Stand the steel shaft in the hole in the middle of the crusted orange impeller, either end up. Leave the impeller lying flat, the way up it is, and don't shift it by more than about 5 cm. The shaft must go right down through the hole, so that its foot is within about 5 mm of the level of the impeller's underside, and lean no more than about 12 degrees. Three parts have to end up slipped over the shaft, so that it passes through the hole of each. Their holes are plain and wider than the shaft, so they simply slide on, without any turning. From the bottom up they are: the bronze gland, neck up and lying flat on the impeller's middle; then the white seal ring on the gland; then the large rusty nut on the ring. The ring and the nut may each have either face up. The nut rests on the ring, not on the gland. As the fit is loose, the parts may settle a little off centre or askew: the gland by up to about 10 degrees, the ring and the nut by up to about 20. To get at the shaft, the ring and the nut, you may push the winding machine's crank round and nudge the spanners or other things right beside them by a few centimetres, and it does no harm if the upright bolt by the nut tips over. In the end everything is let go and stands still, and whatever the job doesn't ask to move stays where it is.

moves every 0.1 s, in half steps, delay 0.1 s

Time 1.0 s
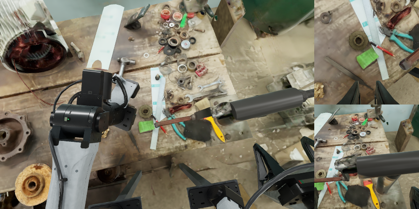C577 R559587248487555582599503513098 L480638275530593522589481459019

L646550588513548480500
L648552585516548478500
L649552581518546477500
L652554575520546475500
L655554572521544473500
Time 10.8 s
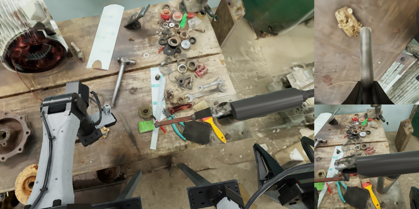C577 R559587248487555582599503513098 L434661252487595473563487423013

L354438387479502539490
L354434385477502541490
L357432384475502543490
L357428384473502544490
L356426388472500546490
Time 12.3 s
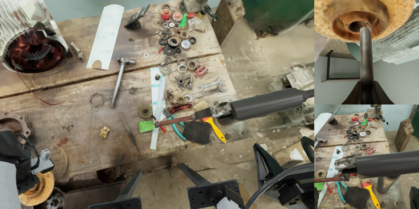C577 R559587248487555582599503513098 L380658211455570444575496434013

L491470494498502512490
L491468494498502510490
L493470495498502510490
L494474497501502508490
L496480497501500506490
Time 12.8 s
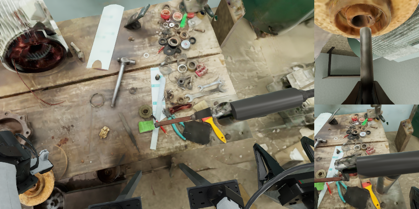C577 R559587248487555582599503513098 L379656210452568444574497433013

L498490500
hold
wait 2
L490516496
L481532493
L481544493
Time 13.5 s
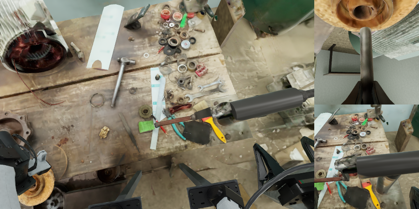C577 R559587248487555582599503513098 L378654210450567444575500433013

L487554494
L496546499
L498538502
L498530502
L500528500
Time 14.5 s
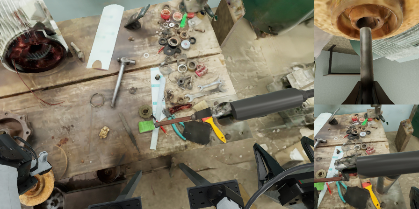C577 R559587248487555582599503513098 L376660209451567444574499433013

hold
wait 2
L500504502498500498490
L500510502
L498516502497500495490
L497514504497500495490
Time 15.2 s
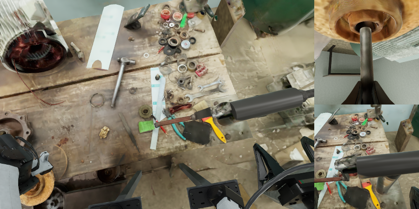C577 R559587248487555582599503513098 L376662209451567444574498433013

L498516502
L498516502
L500516502
L500520498
L503522496
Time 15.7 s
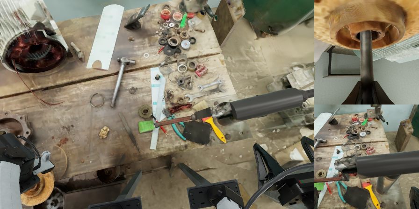C577 R559587248487555582599503513098 L375665209452567443574497433013

L502522498502500500490
L500518500
L500518500
L500518500
L502522498502500500490
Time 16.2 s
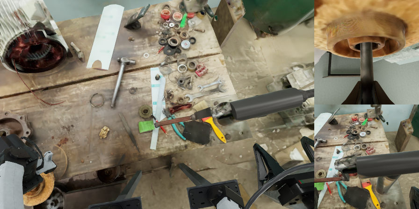C577 R559587248487555582599503513098 L375668209451567444575498433013

L502524498
L500524498
L500518500
L500518500
L500518500
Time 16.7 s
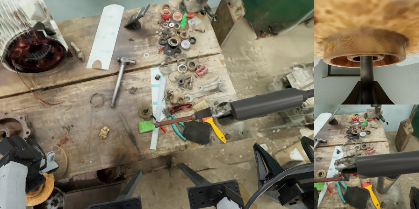C577 R559587248487555582599503513098 L376671208451567444575499433013

L502522500502500500490
L502518500
L500512500
L500506502
L500506502
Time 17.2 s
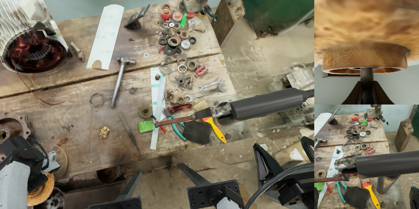C577 R559587248487555582599503513098 L376673208450567444575500433013

L502506500
L502506500
L502504498
L502504498
hold
hold
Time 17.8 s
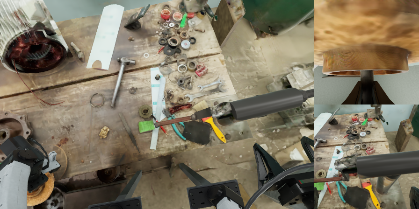C577 R559587248487555582599503513098 L376674208450567444575500433013

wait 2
L498500512
L496500522
L493498533
L492496539
L493496543
L493496543
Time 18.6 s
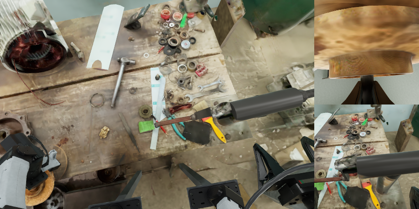C577 R559587248487555582599503513098 L375674210452566442575496434013

L492496539507500505490
L492496537509502506490
L492496537513502506490
L492496537513502506490
L492496537513502506490
L492496537513502506490
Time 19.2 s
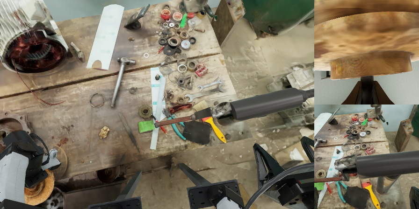C577 R559587248487555582599503513098 L375674210454565439575492435013

L492496535513502506490
L492496535513502508490
L492496535513502508490
L491496533513502508490
L491496533513504506490
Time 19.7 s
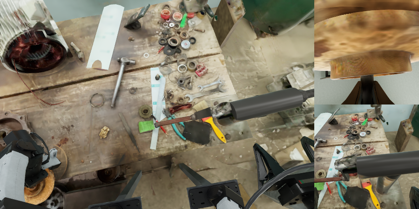C577 R559587248487555582599503513098 L376674211454565439576492435013

L491496533513504506490
L491496533513504506490
L489496541517504509490
L488494549521504509490
L487492557524506512490
L486490565526506514490
L483488568530506515490
L480488574534506518490
L480486572534504518490
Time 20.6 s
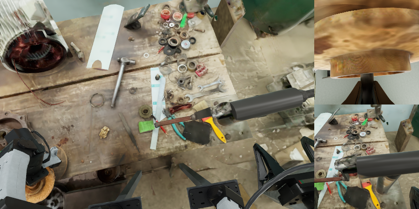C577 R559587248487555582599503513098 L376674213453565440575493434013

L478486573536504518490
L479486568534504518490
L480486564532504515490
L481486558530504515490
L481486556530504515490
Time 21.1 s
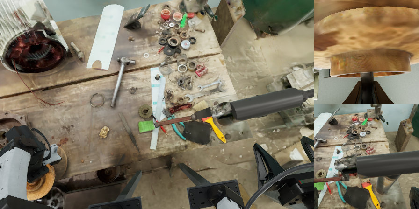C577 R559587248487555582599503513098 L375674215451566443574497433013

L481486556530504515490
L481486556530504515490
L481486556530504515490
L481486556530504515490
L484490538522502512490
L489492518517500509490
L493496503511500506490
L498498488506498503490
L500504486
L503506484504500501490
L503506484
L502504486
L502504488
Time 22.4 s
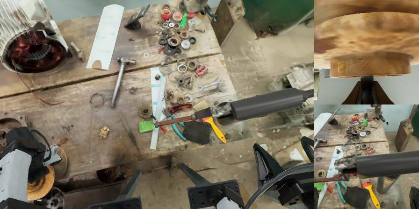C577 R559587248487555582599503513098 L375674215450566444574498432013

L504504488
L504504486
L504504486
L504504488
L502504490
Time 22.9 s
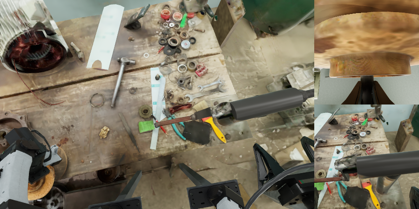C577 R559587248487555582599503513098 L375674215449566445573500432013

L502504490
L504504490
L505504493
L505504493
L505504495
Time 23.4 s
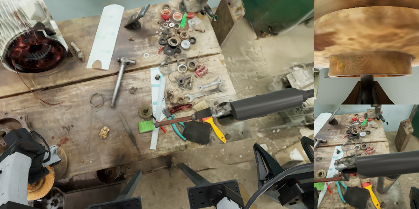C577 R559587248487555582599503513098 L375674214450567445574501433013

L505504495
L504484499496498497540
L505464505496498497540
L519448521496500499540
L530432541498500502528
L562438565507502495522
L593444578514504488509
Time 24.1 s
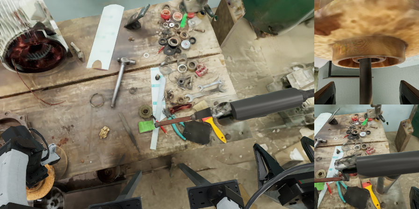C577 R559587248487555582599503513098 L377670217451568445574499433073

L625470581528508474500
L643488580540508464500
L651498579550508455500
L659510580551508449500
L663518583551508445500
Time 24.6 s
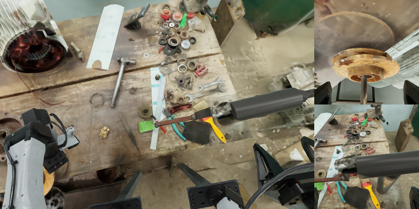C577 R559587248487555582599503513098 L400667235461586466569502427078

L664518589552508444500
L663514595554508442500
L662508601554510442500
L666504604554510440500
L668500604553512436500
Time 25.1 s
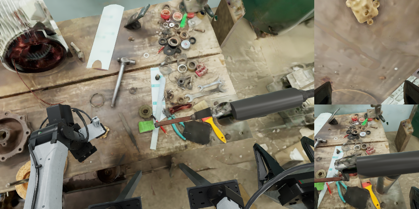C577 R559587248487555582599503513098 L430673250492600495563501423078

L668498604553512434500
L669492606552512431500
L671492607552516429500
L673492609550518429500
L660506601543520434500
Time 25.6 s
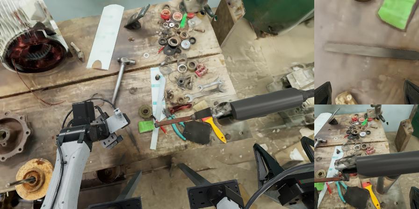C577 R559587248487555582599503513098 L460676265532593520556499417078

L647516593536520439500
L615512575530518452500
L589502563526514462500
L559488548520510475500
L539484533515506484500
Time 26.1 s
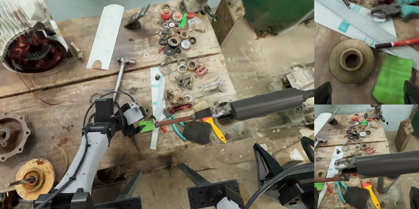C577 R559587248487555582599503513098 L482682277560574530547497412078

L527486521510504489500
L522488514507504493500
L521492509505504495500
L519492507503504494500
L517494507503504496500
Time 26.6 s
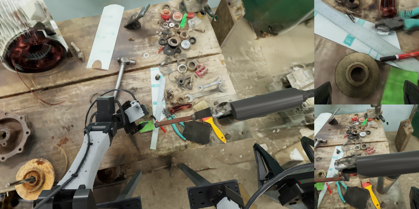C577 R559587248487555582599503513098 L483681279562572532547499412078

L509496506
L505498507
L501496506
L499494506
L499494506
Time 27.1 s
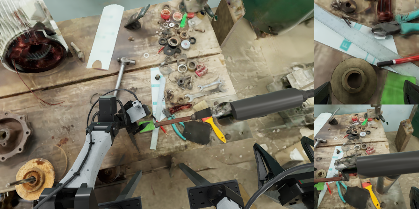C577 R559587248487555582599503513098 L485681279564571531546498411078

L499496506
hold
hold
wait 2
L500516514
L501530529
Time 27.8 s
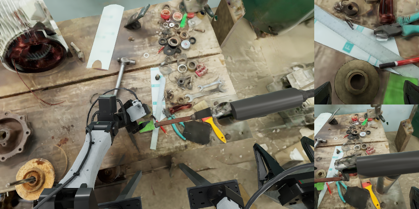C577 R559587248487555582599503513098 L485681280564570532546499411078

L499538528
L501538516
L501528508
L499522506
L500516500
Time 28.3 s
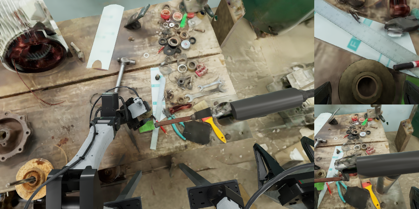C577 R559587248487555582599503513098 L485687284564571531546498411078

L501512496
L499510494
L500510490
L500510490
L500510488
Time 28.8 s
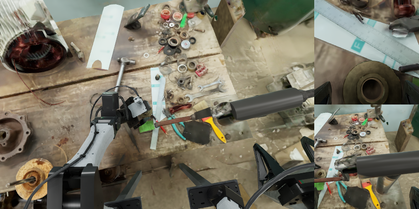C577 R559587248487555582599503513098 L485688285564570533546500411078

L500510490
L499508492
L501504496
hold
hold
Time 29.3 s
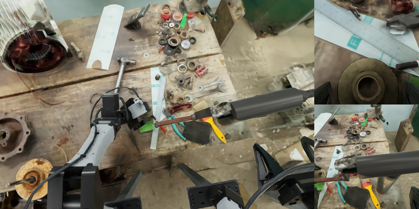C577 R559587248487555582599503513098 L485689284564570532546499411078

hold
hold
L498500500500502500460
L500500500500502500460
L500500500500502500460
L498500500500502500460
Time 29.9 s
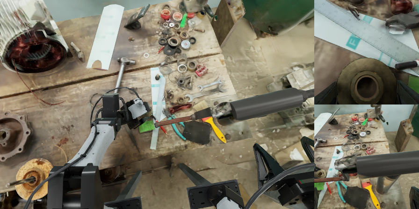C577 R559587248487555582599503513098 L485689284564570532545499411061

L498500500500500500460
L487468492498496500490
L476434486498492500490
L437410465494474501490
L396386457496456501490
L364378452498438502490
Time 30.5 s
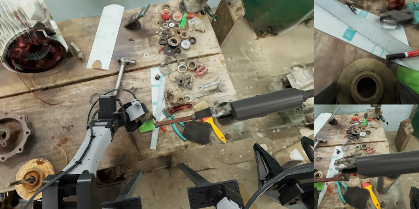C577 R559587248487555582599503513098 L481685279561572531550495414061

L354384450498430502490
L356402440496426501490
L359414433494424501490
L360420429494420501490
L360422427496418501490
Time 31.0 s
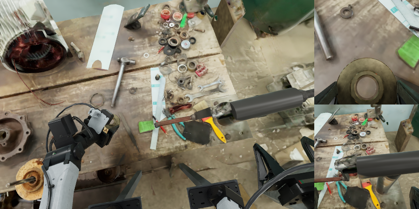C577 R559587248487555582599503513098 L451666268540575553584494445061

L362424425499416504490
L365426421501416504490
L367428418503416507490
L368428416505416507490
L368424414506416511490
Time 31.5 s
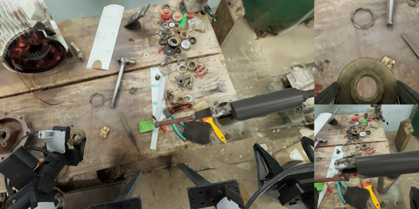C577 R559587248487555582599503513098 L423655252506577563600495497061

L366416416510416516490
L362406415513416520490
L358402410514414525490
L355406404514414525490
L356410398514414525490
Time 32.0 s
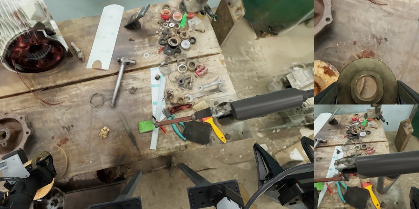C577 R559587248487555582599503513098 L396648231468578554584498554061

L365420405515420523490
L374432415513428522490
L404458444511448522490
L428476466510464524490
L450468486510478526490
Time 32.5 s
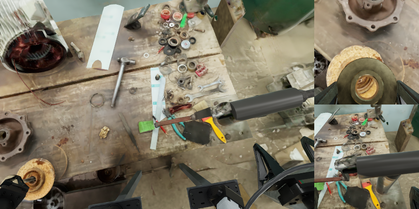C577 R559587248487555582599503513098 L380646216451578539559497581061

L461466494508486524490
L464454494508488524490
L464452496506490523490
L466454495506490523490
L468454495507492521490
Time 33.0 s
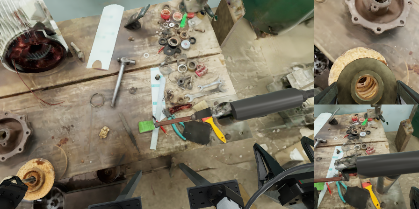C577 R559587248487555582599503513098 L378648215448577537556497583061

L470456497505492521490
L478462498505496517490
L486466502504498515490
L491474503502500511490
L496482501501500506490
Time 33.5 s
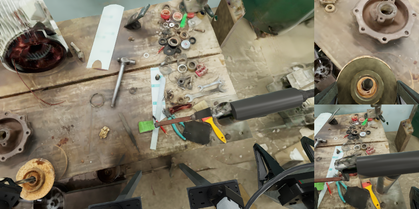C577 R559587248487555582599503513098 L375644214441572537553499585061

L498492502
L500494502
L500496502
hold
hold
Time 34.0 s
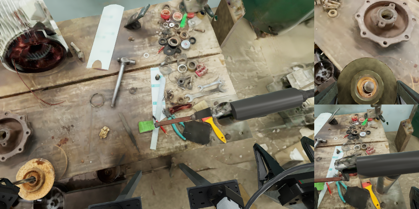C577 R559587248487555582599503513098 L374642215440571537552500585061

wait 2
L502512502
L504524503500504500490
L504534503
L506544503
L510550504
L508546503
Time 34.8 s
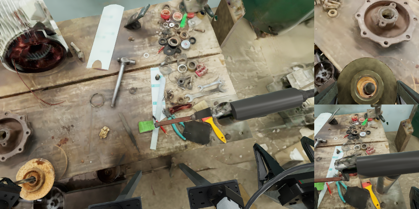C577 R559587248487555582599503513098 L374645215439570537552500585061

L506544501
L504542503
L506546503
L506548503
L506566501
